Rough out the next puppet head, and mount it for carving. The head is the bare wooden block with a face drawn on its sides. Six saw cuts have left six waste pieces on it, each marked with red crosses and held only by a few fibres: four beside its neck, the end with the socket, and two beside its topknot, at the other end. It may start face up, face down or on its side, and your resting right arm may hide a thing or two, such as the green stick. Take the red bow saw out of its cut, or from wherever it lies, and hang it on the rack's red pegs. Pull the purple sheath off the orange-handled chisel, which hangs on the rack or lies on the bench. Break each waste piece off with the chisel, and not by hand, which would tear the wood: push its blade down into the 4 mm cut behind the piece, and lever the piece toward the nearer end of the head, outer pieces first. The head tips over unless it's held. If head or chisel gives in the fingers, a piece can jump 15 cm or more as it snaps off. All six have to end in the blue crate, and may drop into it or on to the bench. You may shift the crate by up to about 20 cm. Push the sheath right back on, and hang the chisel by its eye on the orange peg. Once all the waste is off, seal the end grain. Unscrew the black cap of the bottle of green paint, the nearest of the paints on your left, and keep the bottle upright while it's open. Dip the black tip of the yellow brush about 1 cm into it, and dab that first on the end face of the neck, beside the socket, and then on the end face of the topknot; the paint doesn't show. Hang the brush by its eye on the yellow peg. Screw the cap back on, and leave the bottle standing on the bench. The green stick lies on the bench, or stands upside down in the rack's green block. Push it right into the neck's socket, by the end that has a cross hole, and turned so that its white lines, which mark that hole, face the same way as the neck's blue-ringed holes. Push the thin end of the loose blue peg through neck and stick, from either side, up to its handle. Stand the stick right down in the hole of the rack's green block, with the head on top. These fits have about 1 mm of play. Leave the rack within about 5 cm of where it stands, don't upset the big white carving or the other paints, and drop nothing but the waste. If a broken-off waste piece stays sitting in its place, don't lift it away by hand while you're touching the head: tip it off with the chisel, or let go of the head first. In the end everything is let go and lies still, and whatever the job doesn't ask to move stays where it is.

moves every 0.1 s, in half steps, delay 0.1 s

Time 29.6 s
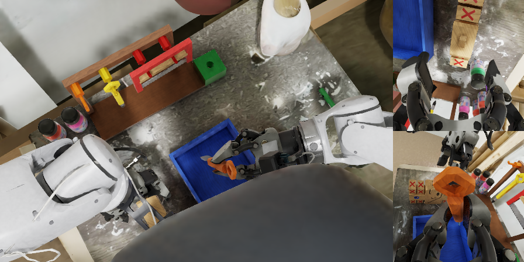C578 R508708280404516477472465589015e633664262 L479727266523597494425514435074e407629229

L506510494508512520500
L515508488507514517500e535476541
L510504491503508510500e529464533
L502504494502508511500
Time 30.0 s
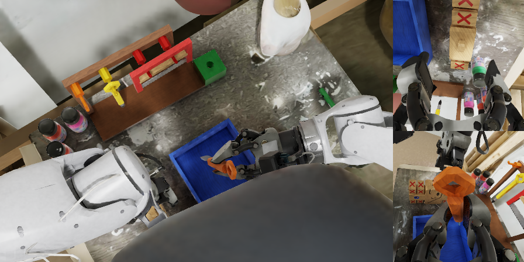C578 R508708280404516477472465589015e633664262 L480728265511599498419508441074e413625236

L504506495506510515500
L510508489506512515500e542472538
L510508489504510514500e548462538
L501502496503506510500
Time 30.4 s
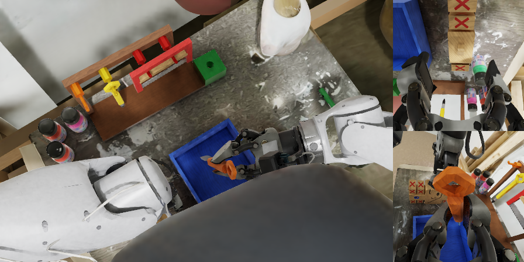C578 R508708280404516477472465589015e633664262 L481730264501600501415502447074e419621242

hold
hold
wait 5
L500524500
L500548500
